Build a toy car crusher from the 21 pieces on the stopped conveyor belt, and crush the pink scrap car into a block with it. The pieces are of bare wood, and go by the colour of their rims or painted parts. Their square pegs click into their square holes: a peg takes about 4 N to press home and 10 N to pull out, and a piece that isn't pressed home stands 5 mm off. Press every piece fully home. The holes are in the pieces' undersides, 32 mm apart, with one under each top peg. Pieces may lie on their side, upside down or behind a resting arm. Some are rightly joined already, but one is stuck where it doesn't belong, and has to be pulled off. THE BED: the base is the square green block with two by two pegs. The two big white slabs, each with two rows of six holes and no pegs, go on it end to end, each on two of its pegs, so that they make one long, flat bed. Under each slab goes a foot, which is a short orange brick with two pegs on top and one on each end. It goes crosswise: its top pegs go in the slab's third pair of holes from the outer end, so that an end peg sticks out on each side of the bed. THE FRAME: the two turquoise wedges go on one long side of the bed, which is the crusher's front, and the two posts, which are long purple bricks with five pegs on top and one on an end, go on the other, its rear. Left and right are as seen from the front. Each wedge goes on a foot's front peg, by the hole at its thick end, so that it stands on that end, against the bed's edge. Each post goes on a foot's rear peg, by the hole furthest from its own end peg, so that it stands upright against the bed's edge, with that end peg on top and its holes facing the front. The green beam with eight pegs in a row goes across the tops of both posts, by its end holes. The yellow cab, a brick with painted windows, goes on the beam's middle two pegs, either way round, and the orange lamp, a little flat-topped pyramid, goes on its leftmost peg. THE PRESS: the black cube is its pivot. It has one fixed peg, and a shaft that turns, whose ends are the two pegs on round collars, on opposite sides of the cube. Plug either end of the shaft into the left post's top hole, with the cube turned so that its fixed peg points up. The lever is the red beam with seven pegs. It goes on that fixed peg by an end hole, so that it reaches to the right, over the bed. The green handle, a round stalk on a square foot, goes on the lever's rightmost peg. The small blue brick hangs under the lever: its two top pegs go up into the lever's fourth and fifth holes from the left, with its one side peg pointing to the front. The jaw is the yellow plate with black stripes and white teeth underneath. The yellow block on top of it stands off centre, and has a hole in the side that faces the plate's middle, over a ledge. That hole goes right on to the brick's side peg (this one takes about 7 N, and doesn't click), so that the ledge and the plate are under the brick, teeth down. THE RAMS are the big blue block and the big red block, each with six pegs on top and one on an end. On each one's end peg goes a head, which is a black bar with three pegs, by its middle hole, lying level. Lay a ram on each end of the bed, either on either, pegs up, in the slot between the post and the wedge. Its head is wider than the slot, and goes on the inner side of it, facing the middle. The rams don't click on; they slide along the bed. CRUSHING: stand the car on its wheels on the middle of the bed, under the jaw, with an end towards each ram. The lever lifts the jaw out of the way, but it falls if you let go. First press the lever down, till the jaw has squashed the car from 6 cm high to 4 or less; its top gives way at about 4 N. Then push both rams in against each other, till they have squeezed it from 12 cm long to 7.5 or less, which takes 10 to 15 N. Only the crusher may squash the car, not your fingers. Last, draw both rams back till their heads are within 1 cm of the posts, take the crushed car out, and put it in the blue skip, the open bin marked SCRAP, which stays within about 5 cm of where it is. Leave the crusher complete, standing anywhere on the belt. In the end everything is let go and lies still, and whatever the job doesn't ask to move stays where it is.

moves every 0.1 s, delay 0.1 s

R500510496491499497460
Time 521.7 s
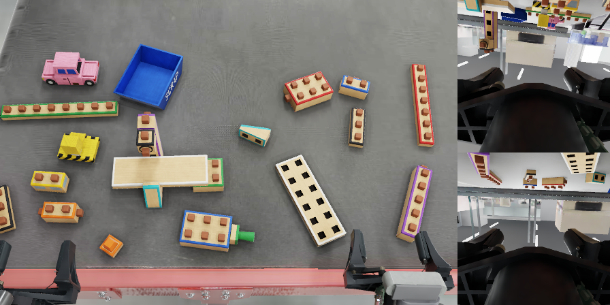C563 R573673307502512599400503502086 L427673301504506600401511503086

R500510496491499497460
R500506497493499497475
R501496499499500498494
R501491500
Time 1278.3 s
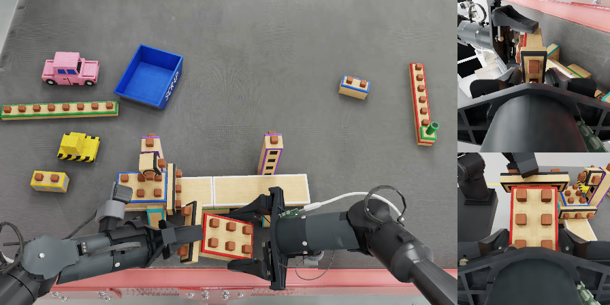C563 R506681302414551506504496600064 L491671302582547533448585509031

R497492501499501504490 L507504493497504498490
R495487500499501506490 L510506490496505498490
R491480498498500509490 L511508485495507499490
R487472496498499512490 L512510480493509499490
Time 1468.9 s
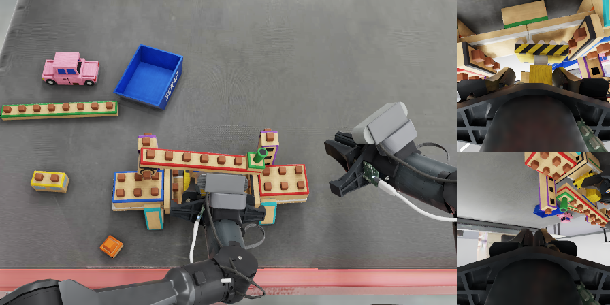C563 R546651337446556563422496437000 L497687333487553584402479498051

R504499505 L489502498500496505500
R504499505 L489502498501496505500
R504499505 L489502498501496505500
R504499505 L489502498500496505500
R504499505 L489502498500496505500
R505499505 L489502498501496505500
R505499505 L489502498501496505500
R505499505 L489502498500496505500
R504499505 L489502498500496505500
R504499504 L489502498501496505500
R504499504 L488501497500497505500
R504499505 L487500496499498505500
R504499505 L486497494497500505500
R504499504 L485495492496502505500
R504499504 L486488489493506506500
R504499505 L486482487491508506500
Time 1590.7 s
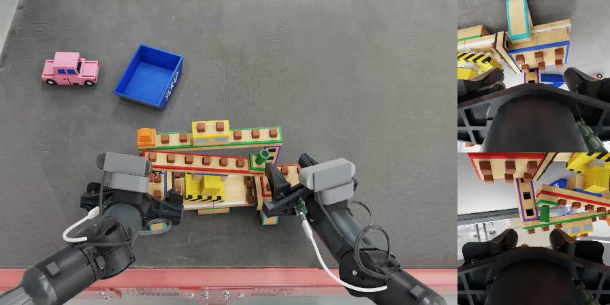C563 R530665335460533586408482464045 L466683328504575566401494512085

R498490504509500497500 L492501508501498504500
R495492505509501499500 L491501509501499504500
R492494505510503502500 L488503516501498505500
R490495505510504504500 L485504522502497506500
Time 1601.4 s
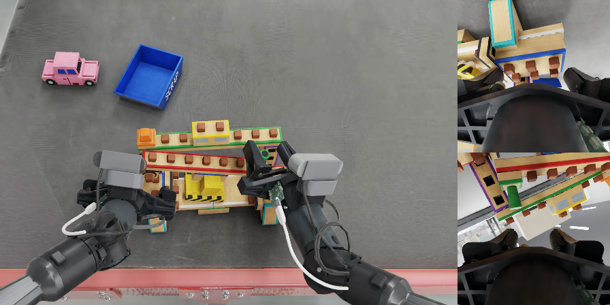C563 R521658338466519592413456477045 L462690332502575567401492511085

R499495500
R498489501507498497500
R497486501508497495500
R496486501509497495500
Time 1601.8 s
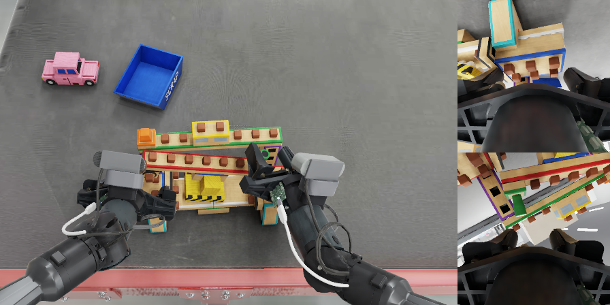C563 R522660338467523591415451482045 L462690332502575567401492511085

R496486501509497494500
R496485501509497494500
R497485502509497494500
R497485502509497494500
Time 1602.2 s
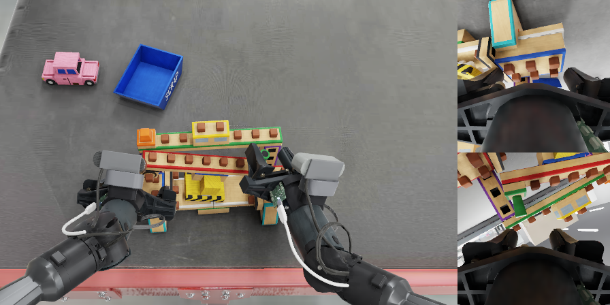C563 R522661338467524591415451482045 L462690332502575567401492511085

R497485502509497494500
R496485501509497494500
R496485501509497494500
R496484501510497494500
R497484502510497494500
R497484502510497495500
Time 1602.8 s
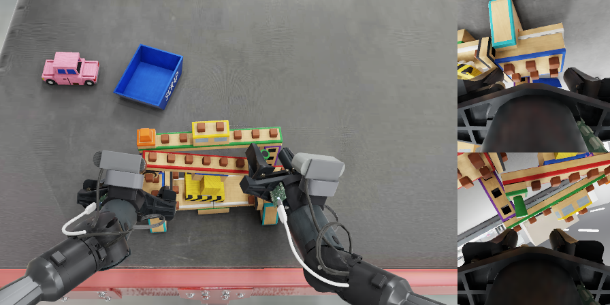C563 R522661338467524591415451483045 L462690332502575567401492511085

R497484502510497495500
R496484502510497494500
R496484501510496494500
R496484501510496494500
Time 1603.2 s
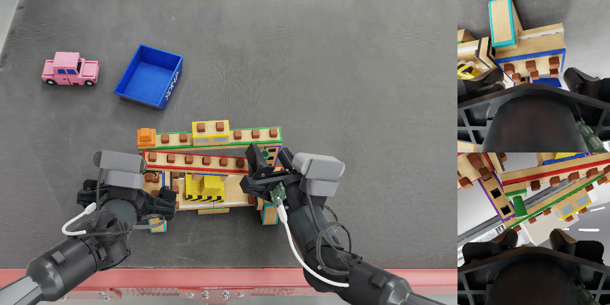C563 R522661338467524591415450483045 L462690332502575567401492511085

R496484501510497494500
R496484501510497494500
R496484501510497494500
R497484502510497493500
R498484502510497493500
R498484502510497494500
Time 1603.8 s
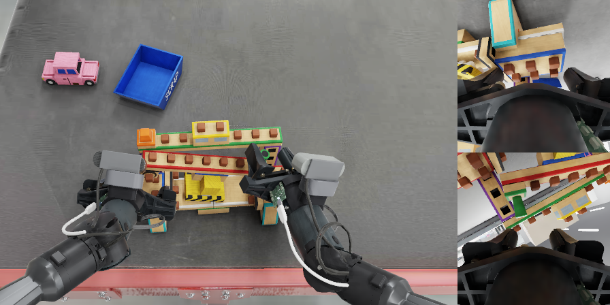C563 R522661338467524591415451482045 L462690332502575567401492511085

R497484502510497494500
R496484501510497494500
R496484501510497494500
R496484501510497494500
R497484502510497494500
R498484502510497494500
R497484502510497494500
R497484501510497494500
R496484501510497494500
R496484501510497494500
R497484502510497494500
R498484502510497494500
R497484502510497494500
R496484501509497494500
R496484501510497494500 L498499500
R496485502510497494500 L497499500
R497484502510497494500 L495498500
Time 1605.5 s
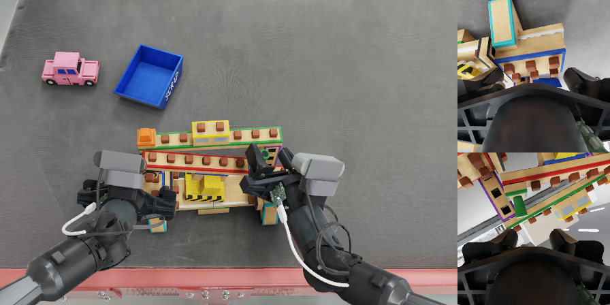C563 R522661338467524591415451483045 L462690332502575567401492511085

R497484502510497494500 L495498500
R496483502510497494500 L494499499
R496483502510497494500 L494500499
R496483502510497494500 L495500498
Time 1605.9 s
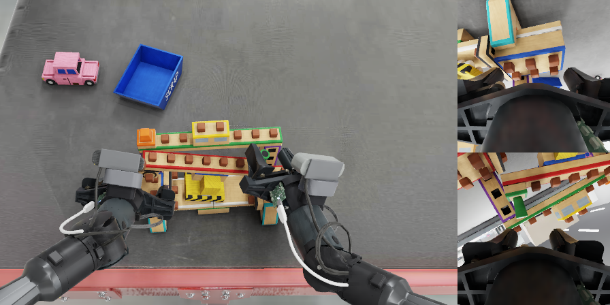C563 R522661338467524591415451483045 L461689332502574567401492512085

R497483502510497494500 L496502498
R497483502510497494500 L498500497
R497483502510497494500 L500499497
R496483502510497494500 L501495497
R496483502510497494500 L501492497
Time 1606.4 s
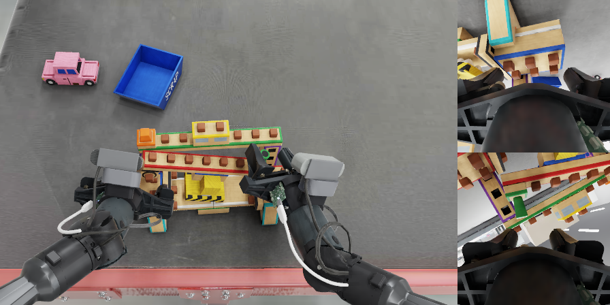C563 R522661338467524591415451483045 L461688332502574567401492512085

R496484502509497495500 L501491496
R497485502509497495500 L501491495
R496485502509497495500 L501491495
R496485501509497495500 L501491495
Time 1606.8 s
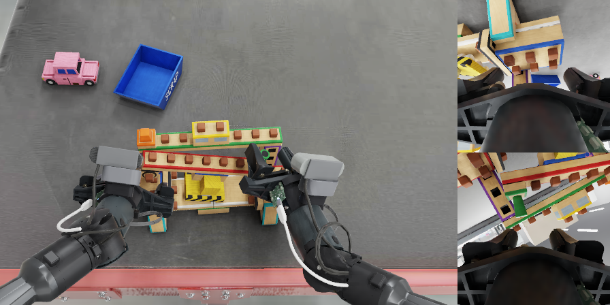C563 R521661338467524591414452482045 L461686332502574567401492511085

R496486501508497495500 L501491495
R497486501508497496500 L500493496
R497486502508497495500 L500496497
R496486501508497496500 L501498497
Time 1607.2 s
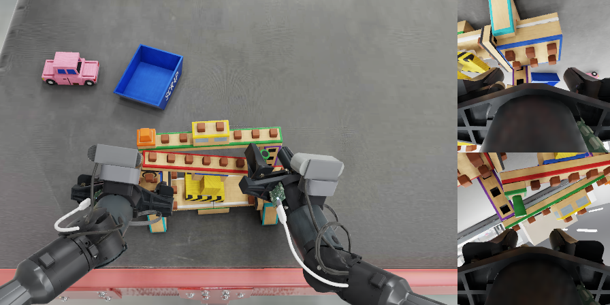C563 R521661338467524591414452481045 L461683331501574567401492511085

R496486501508497496500 L501499498
R496486501508497496500 L501499498
R496486501508497496500 L501499498
R496486501508497496500 L501499498
R497487501507498496500 L501499498
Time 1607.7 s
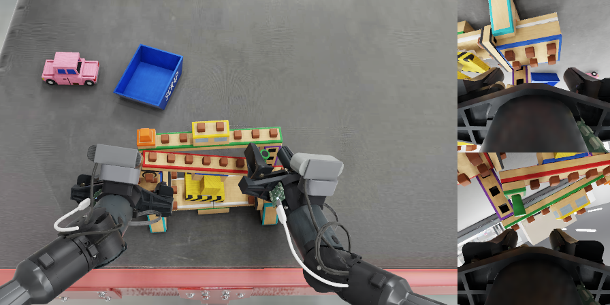C563 R521660338466522591414453479045 L461683331501574567401492511085

R498490501506498497500 L501499498
R499493501504499498500 L501499498
R499494500503499498500
R500495500503499499500
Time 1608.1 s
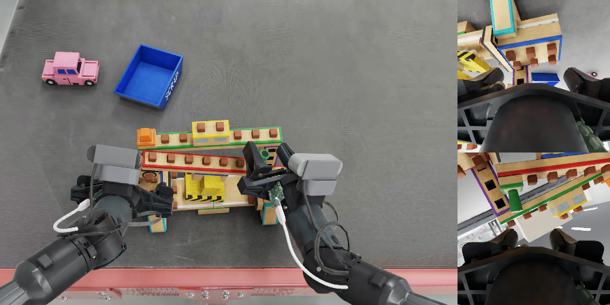C563 R520658338465520592414455477045 L461683331502575567401492511085

R500495500
R500495500
R500496500
R500496500
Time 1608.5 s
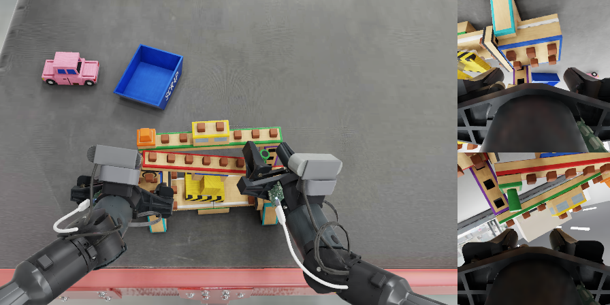C563 R520658339465519592414455477045 L461683331502575567401492511085

R501496500
R501496500
R500497500
R500497500
R500496500
R500497500
R500497500
R500497500
R501500498500502499500 L500500497
R502503496498503500500 L501499494
R503511491500505496500 L500498489
R503517486502506492500 L499499485
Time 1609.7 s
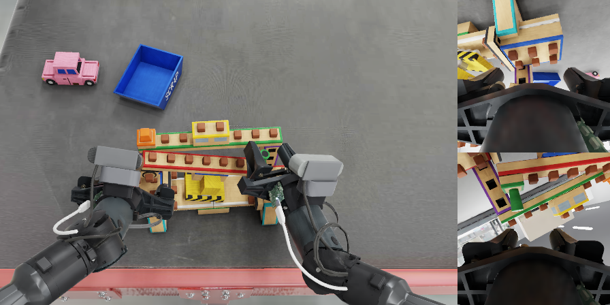C563 R521658338467520592413455479045 L462682330502574567401492512085

R504522487507505488500 L496499483
R505526491510505486500 L494499483501500501500
R503521493512502489500 L490497489503502501500
R498513493512499492500 L487496495505503502500
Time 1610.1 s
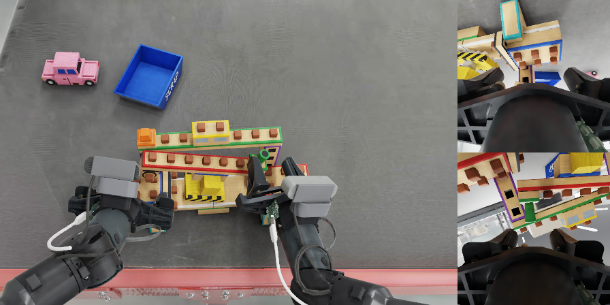C563 R523665335476517596407467483045 L462680324504573568401493513085

R496505495509498495500 L485495499506505503500
R497500497506498497500 L485495502507506504500
R498498498503499498500 L485494503509508505500
R499499498 L485493504510509507500
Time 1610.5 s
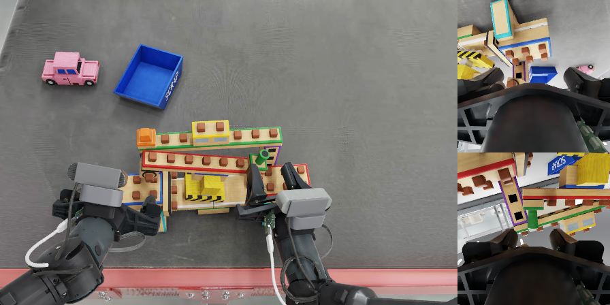C563 R523668334476510597406472480045 L457677323505569572402491516085

R499500498 L484492506511511510500
L484491507512512512500
L484491509512513515500
L485491510512513517500
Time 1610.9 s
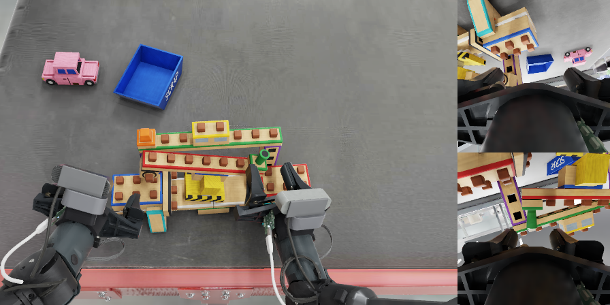C563 R523668334476510596406472479045 L451673324507561579405480524085

L487492512511513519489
L488492513511513520489
L489493514509512520494
L490494514508511521500
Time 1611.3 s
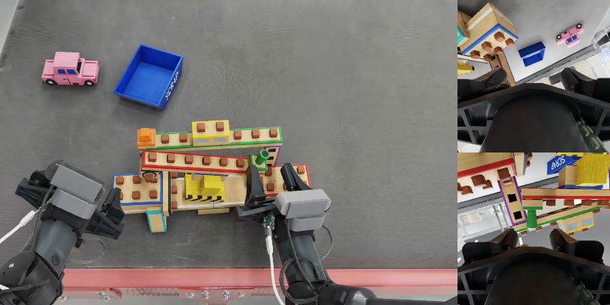C563 R523668333476510597406473479045 L444668328505552586417455532075

L491495515507510521500
L491495516507510521500
L492496518506510522500
L492497519505510522500
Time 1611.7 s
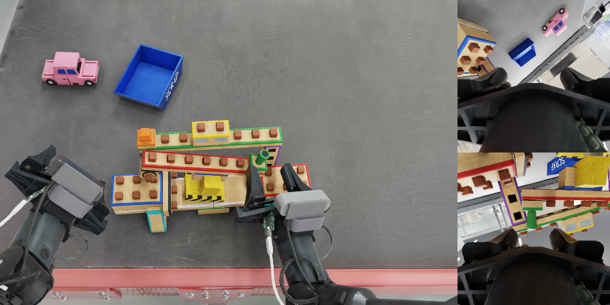C563 R523668333475510596406474479045 L439664332502546589434434535075

L492498521503509522500
R501498500 L492498522503508522500
L492498522502508522500
L491499522502508522500
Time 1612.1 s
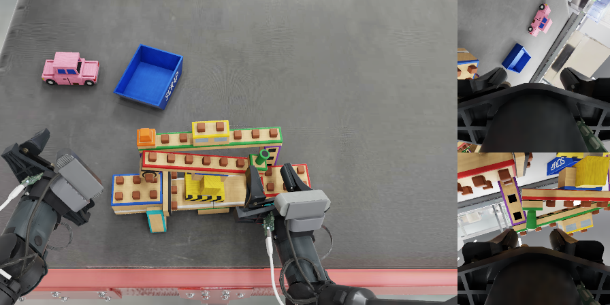C563 R523668333475510596406474479045 L435662336498544590453420538075

L490499523501508522500
L489500523501507521500
L489500523500507521500
L489501522500507521500
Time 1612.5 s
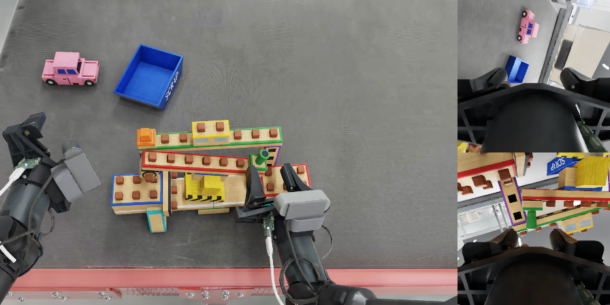C563 R523668333475510596406474479045 L430661343493542591482410540075

L489501522500508521500
L488501522500508520500
L488501523499508520500
L488502522499507520500
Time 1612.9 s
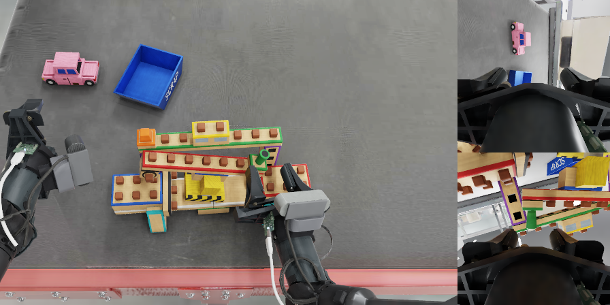C563 R523668333475510596406474479045 L425660349490540591510409541075

L487502522499507520500
L487502522499507519500
L487502522498508518500
L488503521498508518500
